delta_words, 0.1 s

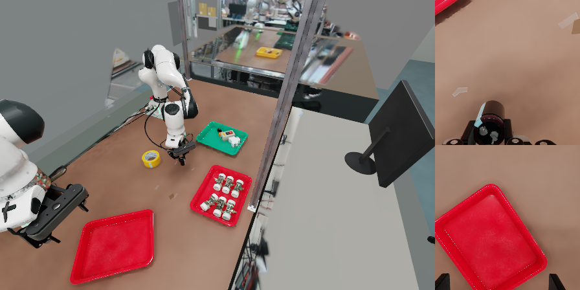R -404 542 219, 3 100 0, -35 1 -94, 89. L -199 833 729, 1 100 0, -82 1 -57, 30. Camera 968, 1 70 71, 100 -2 0

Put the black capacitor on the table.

L left 12 down 38 near 14 tipleft 1 close 30
